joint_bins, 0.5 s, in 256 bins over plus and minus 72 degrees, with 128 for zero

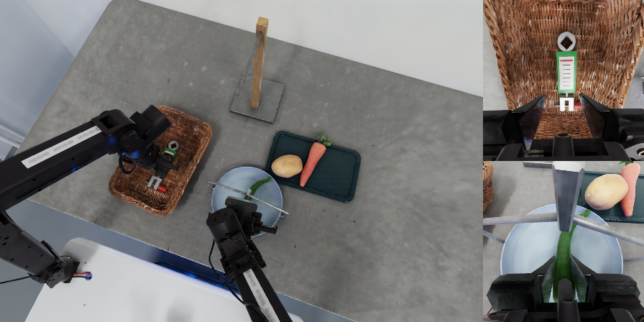R joints 45 90 41 -7 26 32, 298 -103 36, 64 5 -76, 8 -100 0, 23. L joints -23 108 84 -64 -2 -19, 324 168 69, 1 2 -100, -7 -100 -2, 56. Camera 190 -126 805, 29 9 -95, 31 -95 0

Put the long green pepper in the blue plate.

127 131 128 131 127 126 103 128 128 128 128 128 128 162
